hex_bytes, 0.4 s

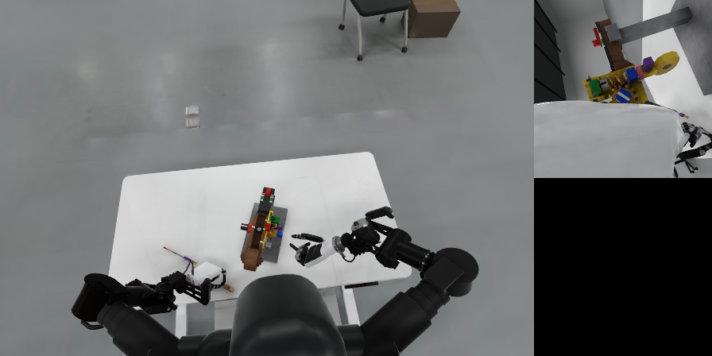R 68 1010 333, -74 16 65, -7 94 -32, 40, tips -59 129 185, -67 185 196, -55 135 143, -77 133 138, -98 136 136. L -197 1213 228, 39 86 -34, 60 4 80, 11, tips 24 138 189, 29 170 200, 30 137 150, 52 135 148, 72 138 148. Camera 1229, -2 87 50, 100 2 0

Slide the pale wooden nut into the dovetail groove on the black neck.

8008008008008008007DF80080080080080080080080080080080080080080080078B8236D07FF8077F8FFF800800800800800800800800800800800800800800800
